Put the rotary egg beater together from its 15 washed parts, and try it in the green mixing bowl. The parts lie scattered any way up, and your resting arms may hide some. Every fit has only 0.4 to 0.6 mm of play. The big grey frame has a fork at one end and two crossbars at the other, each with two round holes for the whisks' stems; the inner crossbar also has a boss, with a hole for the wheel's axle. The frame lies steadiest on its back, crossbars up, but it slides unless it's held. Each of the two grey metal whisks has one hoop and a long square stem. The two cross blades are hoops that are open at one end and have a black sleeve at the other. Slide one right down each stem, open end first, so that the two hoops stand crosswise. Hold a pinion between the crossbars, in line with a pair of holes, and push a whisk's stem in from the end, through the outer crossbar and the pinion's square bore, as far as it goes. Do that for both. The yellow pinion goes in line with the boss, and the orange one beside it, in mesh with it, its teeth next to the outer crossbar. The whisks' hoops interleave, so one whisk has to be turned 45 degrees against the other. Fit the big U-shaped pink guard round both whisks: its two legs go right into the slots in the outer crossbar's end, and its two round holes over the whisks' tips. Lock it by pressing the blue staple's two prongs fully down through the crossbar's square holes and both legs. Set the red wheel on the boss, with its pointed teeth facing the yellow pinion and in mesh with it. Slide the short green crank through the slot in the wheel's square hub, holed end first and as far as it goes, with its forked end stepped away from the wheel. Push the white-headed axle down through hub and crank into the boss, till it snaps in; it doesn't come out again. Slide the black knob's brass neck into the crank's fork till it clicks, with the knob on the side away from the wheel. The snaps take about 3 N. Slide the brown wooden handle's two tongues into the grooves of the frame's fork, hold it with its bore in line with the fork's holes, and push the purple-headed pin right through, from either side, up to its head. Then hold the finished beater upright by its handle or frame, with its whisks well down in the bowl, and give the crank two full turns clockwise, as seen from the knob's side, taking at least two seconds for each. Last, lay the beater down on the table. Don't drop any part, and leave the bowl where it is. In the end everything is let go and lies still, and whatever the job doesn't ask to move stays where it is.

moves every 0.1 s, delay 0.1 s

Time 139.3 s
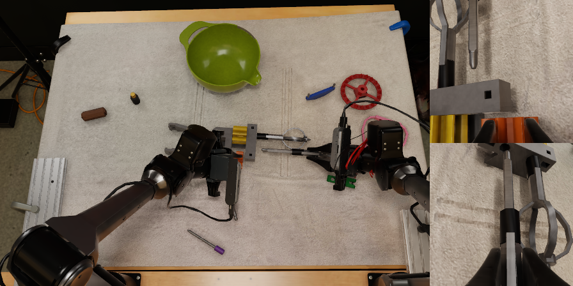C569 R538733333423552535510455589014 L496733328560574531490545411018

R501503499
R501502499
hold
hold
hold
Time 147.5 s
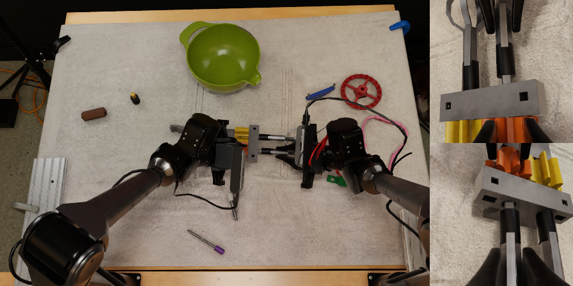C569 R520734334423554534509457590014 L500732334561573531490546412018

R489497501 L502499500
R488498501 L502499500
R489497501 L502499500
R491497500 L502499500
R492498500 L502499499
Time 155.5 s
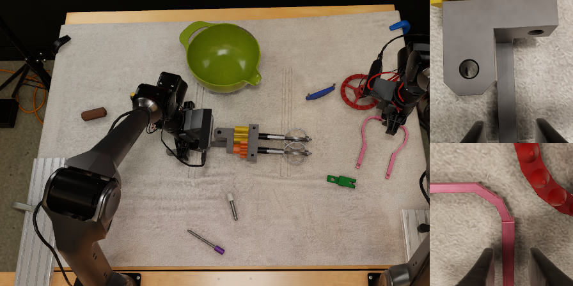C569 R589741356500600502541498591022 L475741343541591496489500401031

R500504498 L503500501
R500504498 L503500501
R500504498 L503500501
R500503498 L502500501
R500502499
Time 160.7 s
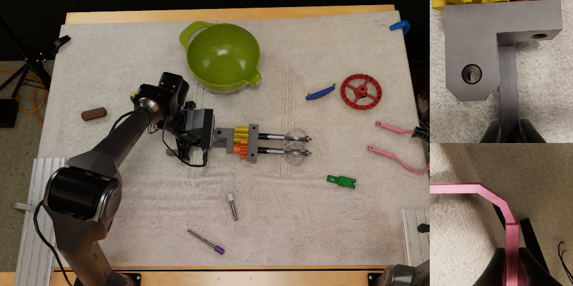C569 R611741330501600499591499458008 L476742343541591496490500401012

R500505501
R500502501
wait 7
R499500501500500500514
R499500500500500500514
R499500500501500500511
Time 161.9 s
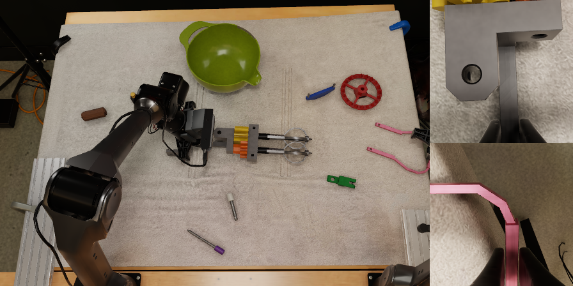C569 R611742330501600500590499457014 L476742343541591496490500401012

R498500500
R498493500
R498486500
R497474500500497501500
R496462501501496501500
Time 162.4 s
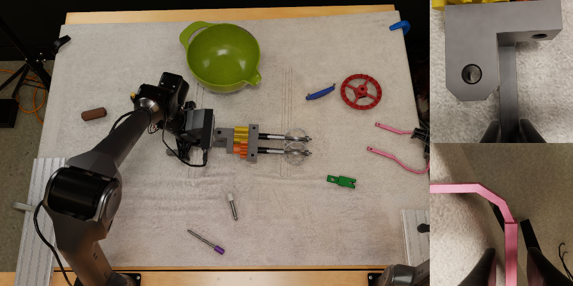C569 R611742330501600500590499457020 L476742343541591496490500401012

R494464504504490502500
R491472505506484502500
R489483506507478503500
R488488506508475504500
R487492505509474504500
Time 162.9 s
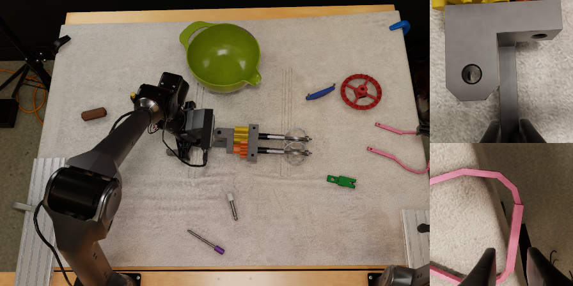C569 R610733331499600504596502472020 L476742343541591496490500401012

R487493505509474504500
R488494506510474504500
R488493506510474504500
R488493506510474503500
R488493505510474503500
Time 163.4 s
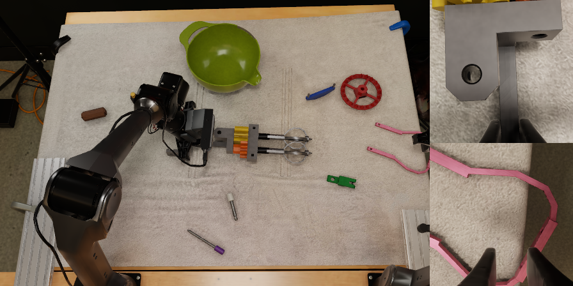C569 R606732333491599514599509506020 L476742343541591496490500401012

R488493505510474503500
R487493505510474504500
R488493505510474504500
R488493505510475504500
R487494505510475504500
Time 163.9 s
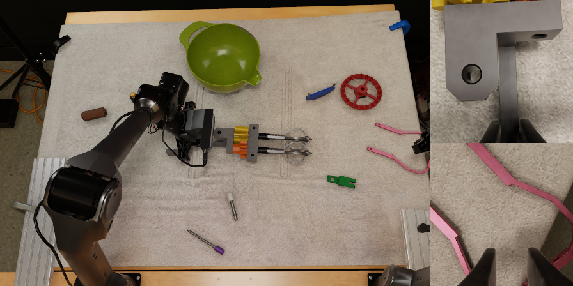C569 R602732335481596520591510539020 L476742343541591496490500401012

R487494505509474504500
R487495505509474504500
R487496505509474504500
R487494505509475504500
R488493505509476504500
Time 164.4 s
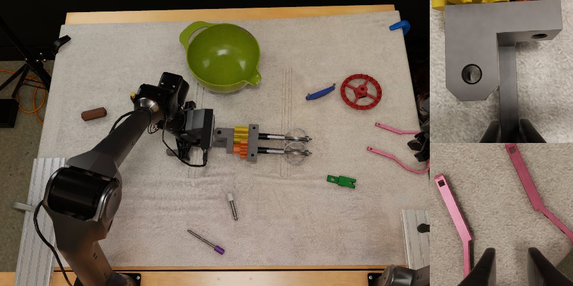C569 R598732337469592523573507568020 L476742343541591496490500401012

R490493504506481504500
R490493504506482504500
R489493504506481504500
R490493504506484503500
R491493504505486503500
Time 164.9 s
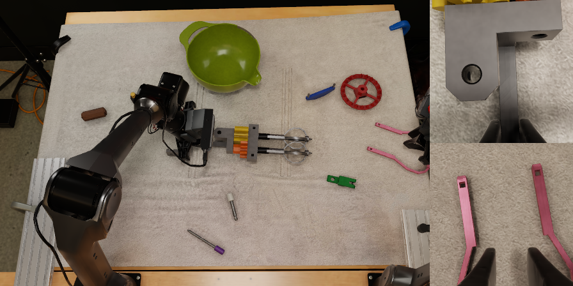C569 R595731338460589522553503584020 L476742343541591496490500401012

R492494504505488503500
R493494503503491503500
R493494502502494502500
R494494502501497502500
R495494502501498502500
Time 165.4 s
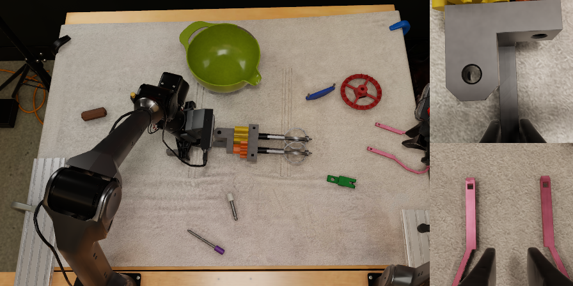C569 R594731338457588520544501590020 L476742343541591496490500401012

R495493502501498502500
R495493502501498502500
R496495502
R498497501
R499498501
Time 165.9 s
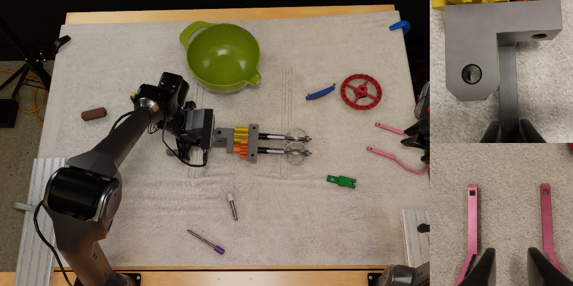C569 R593730339455587520543501590020 L476742343541591496490500401012

hold
hold
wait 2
R500500500500500500540
R500500500500500500540
R500500500500500500540
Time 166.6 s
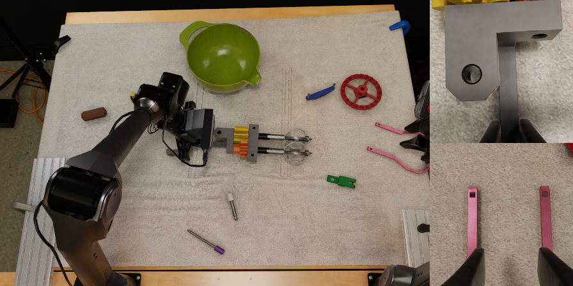C569 R593730339455587520542501591044 L476742343541591496490500401012

R500500500500500500540
R500500500500500500531
R500500500500500500515
hold
hold
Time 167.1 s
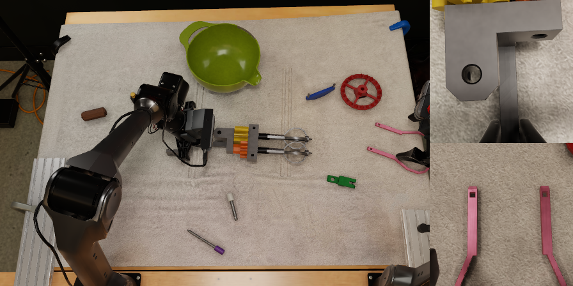C569 R593730339455587520542501591097 L476742343541591496490500401012

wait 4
R495509503
R491517505
R489522506
R492519503
R494517501
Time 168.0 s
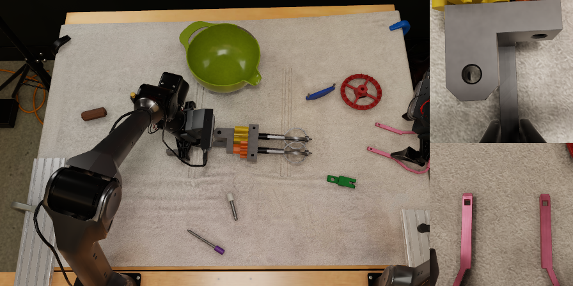C569 R590733341455587521541500591097 L476742343541591496490500401012

R495515501
R494515500
R494515500
R495514500
R495513500
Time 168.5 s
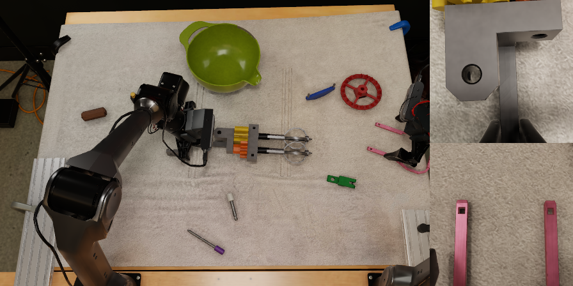C569 R588737342455587521541500591097 L476742343541591496490500401012

R495512499
R495512499
R497509498
R498507498
R499505497
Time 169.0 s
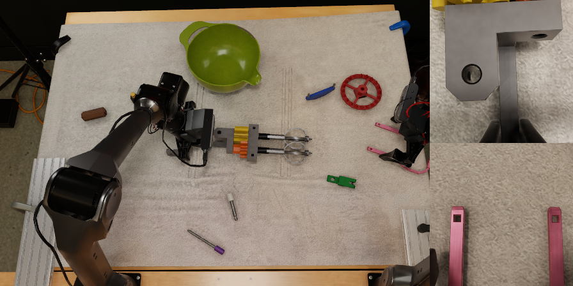C569 R587740343455587521541500591097 L476742343541591496490500401012

R500505497
R500505497
R499505497
R500504498
R500503499
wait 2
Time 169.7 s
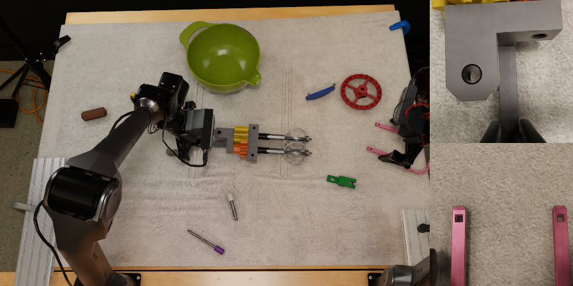C569 R587741342455587520542501591097 L476742343541591496490500401012

hold
hold
R500500500500501500460
R500500500500501500460
R500500500500500500460
R500500499500500500460
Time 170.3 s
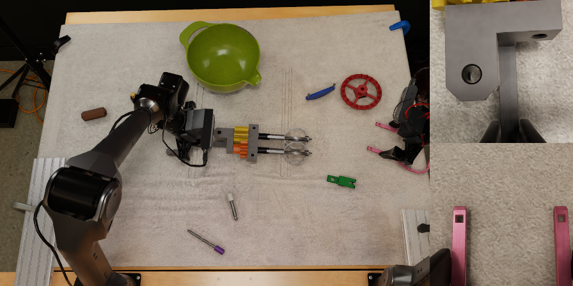C569 R587741342455587521543501590079 L476742343541591496490500401012

R500500499500500500460
R500500499500500500460
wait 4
R500493499
R500487499
R494473499
R488461500500498500490
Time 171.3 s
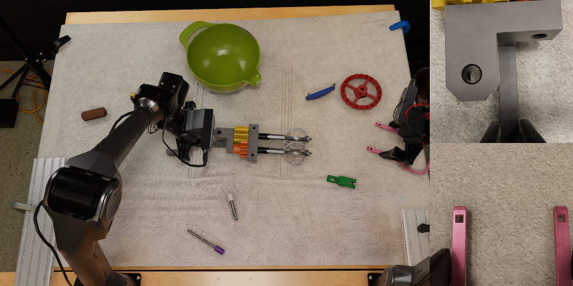C569 R586740341455587520543501590079 L476742343541591496490500401012

R472456502501496500490
R459457503501493499490
R453465502502493499490
R455472502501493499490
R458477502501494499490
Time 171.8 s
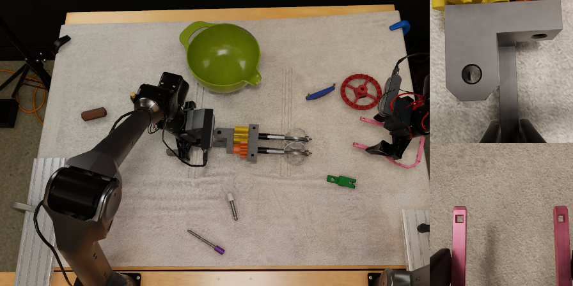C569 R572727341453587516535502594079 L476742343541591496490500401012

R474484502501497499490
R473485503502497499490
R469485503502496499490
R461485503502495498490
R472487504503496499490
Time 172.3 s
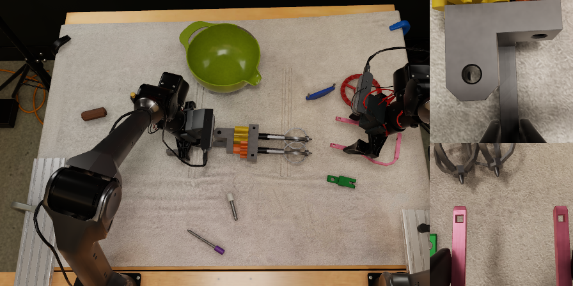C569 R558723339452587511529504596079 L476742343541591496490500401012

R472487506504497499490
R468488507504496499490
R460488506504495499490
R470489507504496500490
R470492507504496500490
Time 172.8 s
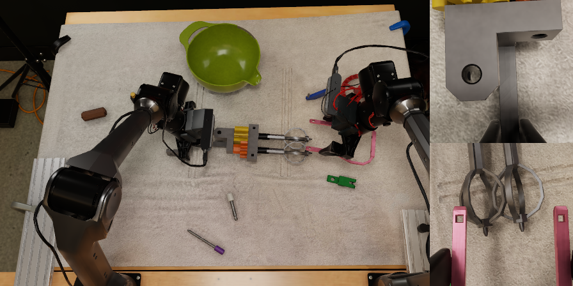C569 R544722338451587507521504598079 L476742343541591496490500401012

R466494507503496500490
R461496507503496500490
R469496507503497500490
R475499507503497500490
R478500508503498500490
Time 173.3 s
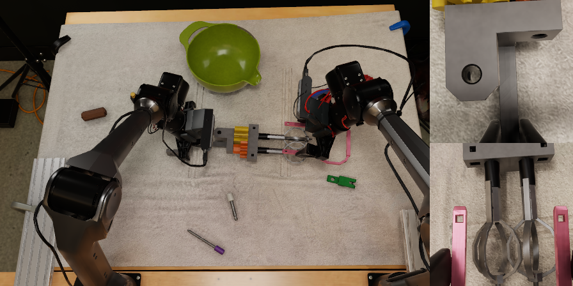C569 R531722337450587505515503599079 L476742343541591496490500401012

R478502508503498500490
R480501507503498500490
R483499508503498500490
R486498508503499500490
R490496509503499500490
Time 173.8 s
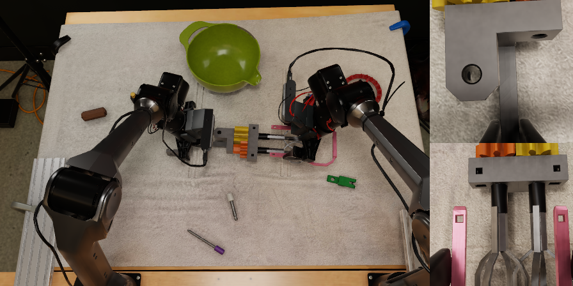C569 R524725337450587503511504599079 L476742343541591496490500401012

R492498509503500500490
R493499509503500500490
R492501508503500501490
R492502507503499500490
R494501507
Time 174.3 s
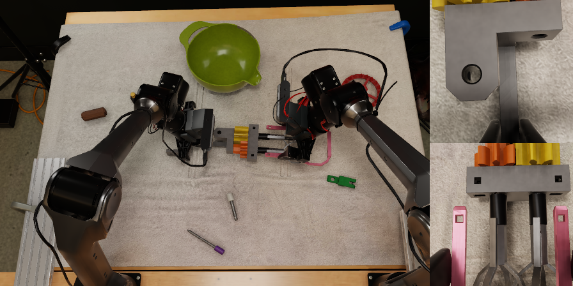C569 R522726338450586503511503599079 L476742343541591496490500401012

R496500505
R497498505
R498497506
R498497506
R498497506
R498497505
R498496505
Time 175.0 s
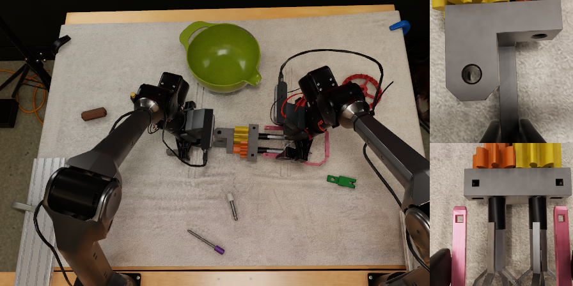C569 R521727338450587503510502599079 L476742343541591496490500401012

R499497503
R499498502
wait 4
R500503500
R500506500500501501490
R501506500
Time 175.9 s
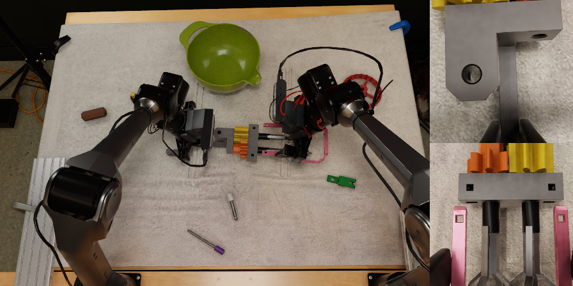C569 R520726340450586505510501600079 L476742343541591496490500401012

R501509498
R502511497
R502511496
R502511496
R502512496
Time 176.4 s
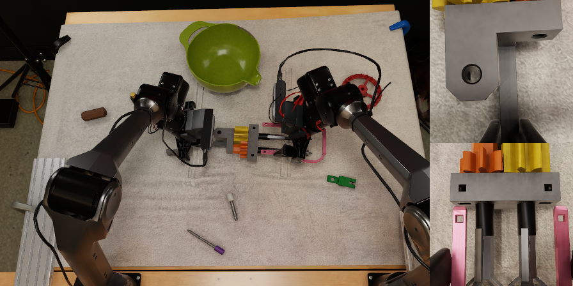C569 R520728340449586506511499599079 L476742343541591496490500401012

R502511496
R502511496
R502512496
R502510496
R501513496
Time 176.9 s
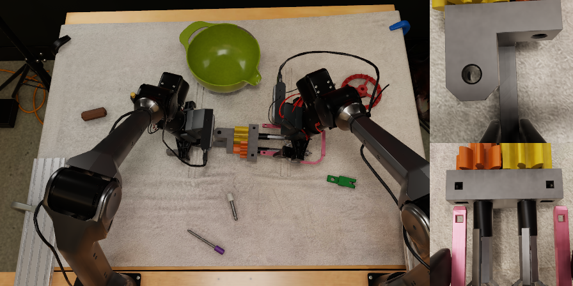C569 R520730341449586506511499599079 L476742343541591496490500401012

R501515496
R501515496
R502513495
R502512494
R503511494
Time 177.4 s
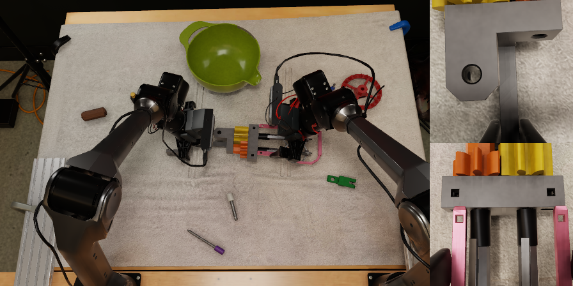C569 R518732341448585507511499599079 L476742343541591496490500401012

R504510494
R504509494
R504509494
R504508494
R503506496
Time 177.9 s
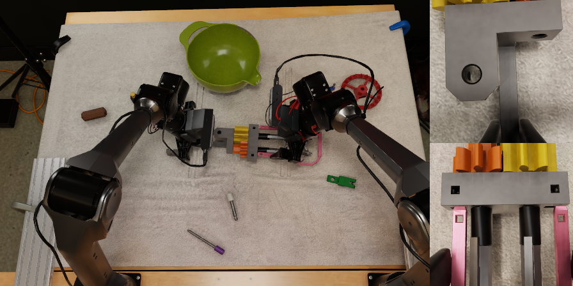C569 R518733341449586506511500599079 L476742343541591496490501401012

R502503497
R502502497
R502501498
R501501498
R501501498
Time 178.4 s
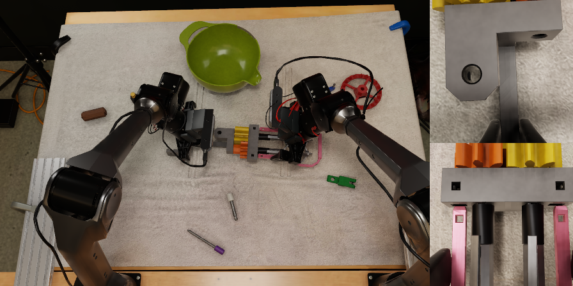C569 R518735340449586505510500599079 L476742343541591496489501401012

R501501498
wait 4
R500500498
hold
R499500498
R498500499
R498500499
R498499500
R498499500
R497499500
R497499500
R497499500
R494499500
R491499501
R490499501
R489498503501500502490
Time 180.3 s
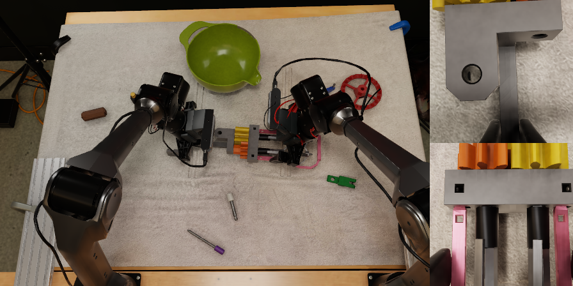C569 R518735339450586505511501599079 L476742343541591496489501401012

R500500500500500500490
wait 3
R502500501
R505500501
R507500501501500501490
R506500501
R506500501
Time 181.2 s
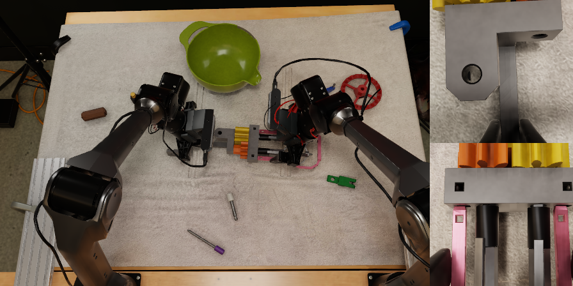C569 R518735339450587505511501599079 L476742343541591496489501401012

R503498502
R502497502
R499494505502500502490
R497492507503500503490
R497492506503500503490
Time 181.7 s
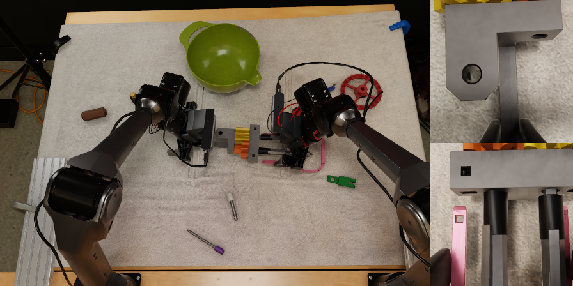C569 R520737337451587503511503599079 L476742342541591496490500401012

R497493506502500502490
R497494505
R497496504
R498497503
R499498502
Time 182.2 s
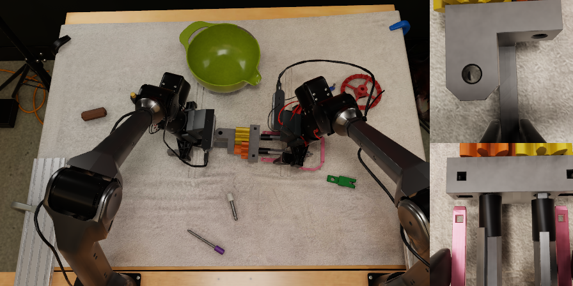C569 R520736338450587504511502599079 L476742342541591496490500401012

hold
hold
hold
hold
hold
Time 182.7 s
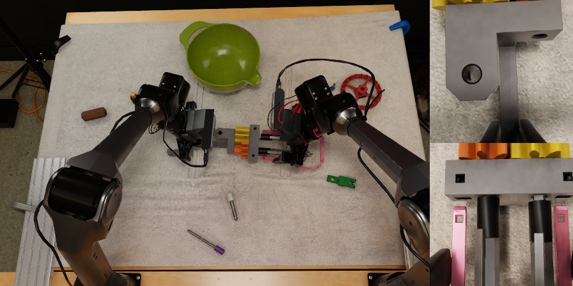C569 R520735339450586504511502599079 L476742343541591496489501401012

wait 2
R497499501501499500490
R495498502
R495498501
R497499500
R498501498
R498502498
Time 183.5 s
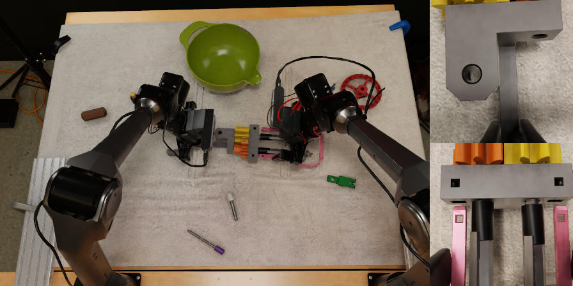C569 R519734340449586506511500599079 L476742343541591496489501401012

R498502498
R498502498
R499502498
R500502499
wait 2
R500502500
R499502500
R499502500
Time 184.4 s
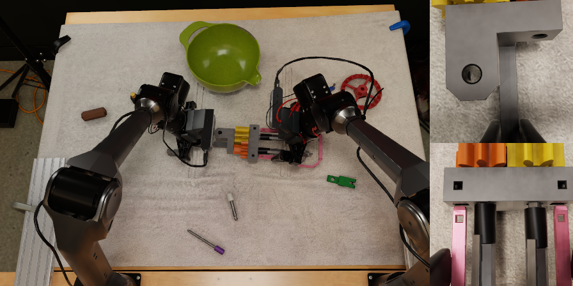C569 R519734340449586505511500599079 L476742343541591496489501401012

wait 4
R499500501
hold
R499500501
R499500501
R498500501
R498500501
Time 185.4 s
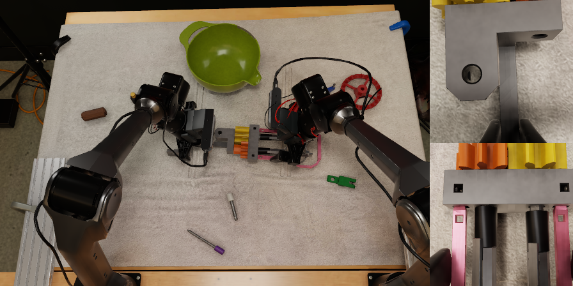C569 R518735340449586505511501599079 L476742343541591496489501401012

R498499500
R495499500
R492499500
R490499500
R488499500499500502490
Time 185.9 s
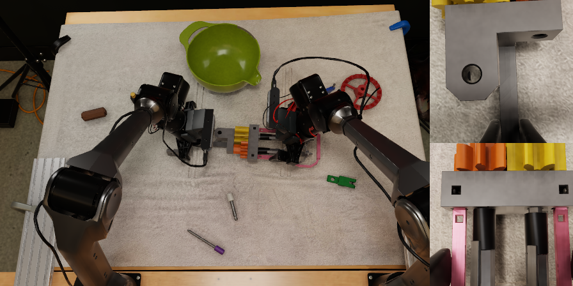C569 R517735340451587505511500599079 L476742343541591496490501401012

R487499499
R485498498499499503490
R500500500500500500490 L502500499
R500500500 L503500499
L503500499
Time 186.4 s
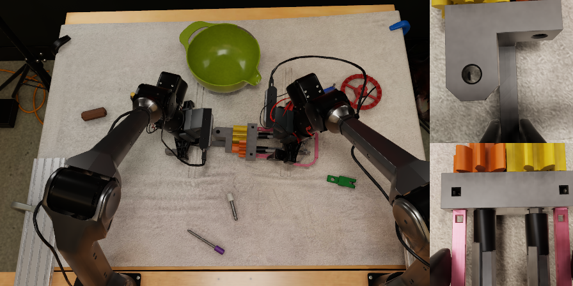C569 R516735341451587506511500599079 L475742343541591497490501400012

L503500499
R502501500 L503500499
R505501500499499502490 L503500499
R507502500 L503499499
R508503499499498503490 L503500499
R507503499
R506502498
R504502498
R504502498
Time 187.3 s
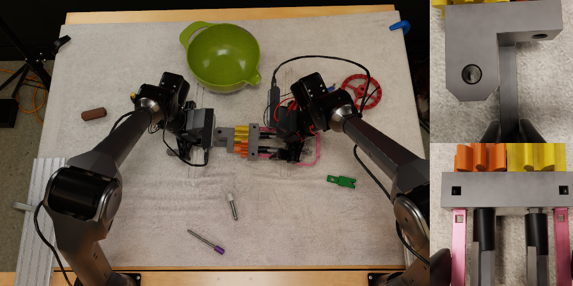C569 R518735341449586505509500600079 L476742343541591497491500400012

R504502498
R504502498
R503502499
R502502499
hold
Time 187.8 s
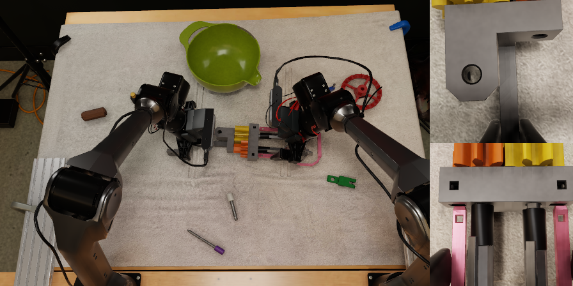C569 R518735341449586505510500600079 L476742343541591497490501400012

hold
hold
hold
hold
R501498499
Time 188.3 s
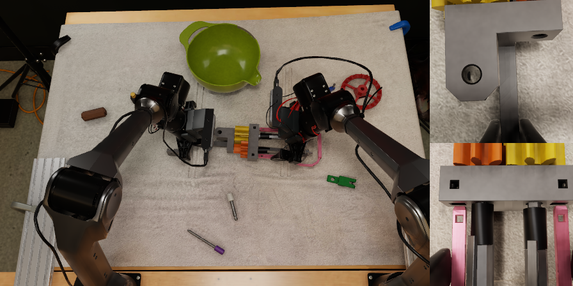C569 R518736341448586504510501600079 L476742343541591497490501401012

R501496499
R501497499
R501497499
R501497499
R501497499
R501497499
R501497499
R500498499
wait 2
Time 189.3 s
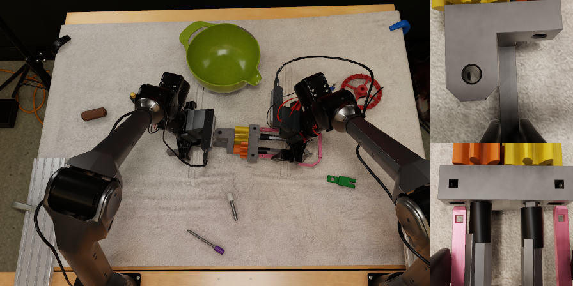C569 R519735340448586504509500600079 L476742343541591496489501401012

hold
R499499498500501500490
R498499496499502499490
R498500496
R498500498
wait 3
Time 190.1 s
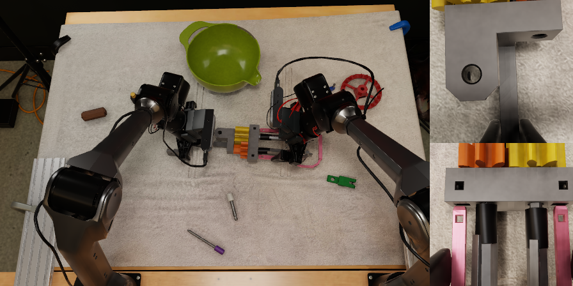C569 R519734339448586504511501599079 L476742343541591496489501401012

hold
hold
hold
hold
hold
hold
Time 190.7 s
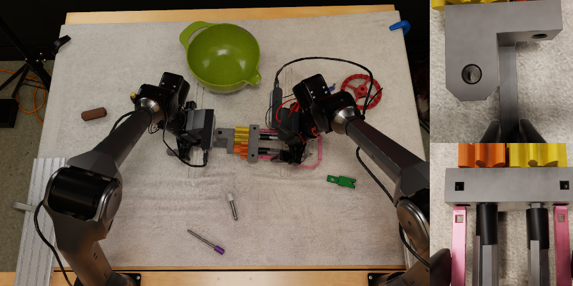C569 R518735339449586505511501599079 L476742343541591496489501401012

hold
R500500501501500500490
R499500501
hold
R498500501
R498500501
R498499501
R498499501
R498499502
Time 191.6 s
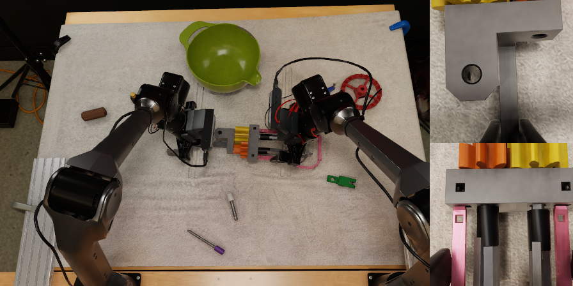C569 R518735339450586505511501599079 L476742343541591496489501401012

R497499502
R495500502
R492500502
R492500502
R489499502501499502490
R500500500500500500490
R500500500
